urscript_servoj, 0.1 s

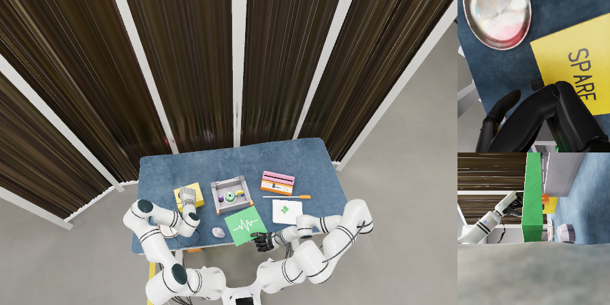R joints 33 -69 23 -128 49 28 -1, 200 -70 96, 56 83 -1, -1 0 -100, 8, tips -15 100 102, -34 109 130, -30 86 77, -42 85 60, -61 80 54. L joints -69 -76 -18 -116 -18 77 82, 395 226 105, -18 2 -98, 98 -11 -18, 35, tips 11 92 115, 33 122 142, 31 83 84, 45 84 68, 61 80 58. Camera -95 34 1296, 55 -3 -83, -10 -99 -3
servoj([0.5836, -1.2045, 0.3947, -2.2279, 0.8604, 0.4899, -0.0097]) # right
rq_move(236) # right
set_thumb([-0.015, 0.100, 0.102]) # right
set_index([-0.034, 0.109, 0.130]) # right
set_middle([-0.030, 0.086, 0.077]) # right
set_ring([-0.042, 0.085, 0.060]) # right
set_little([-0.061, 0.080, 0.054]) # right
servoj([-1.1975, -1.3212, -0.3078, -2.0184, -0.3131, 1.3385, 1.4245]) # left
rq_move(167) # left
set_thumb([0.011, 0.092, 0.115]) # left
set_index([0.033, 0.122, 0.142]) # left
set_middle([0.031, 0.083, 0.084]) # left
set_ring([0.045, 0.084, 0.068]) # left
set_little([0.061, 0.080, 0.058]) # left

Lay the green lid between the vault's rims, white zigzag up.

servoj([0.6704, -1.1419, 0.4537, -2.2567, 0.9590, 0.5002, 0.0406]) # right
rq_move(255) # right
servoj([-1.2010, -1.3185, -0.3113, -2.0172, -0.3148, 1.3381, 1.4282]) # left
rq_move(155) # left
set_thumb([0.010, 0.092, 0.114]) # left
set_index([0.033, 0.121, 0.142]) # left
set_little([0.061, 0.081, 0.057]) # left
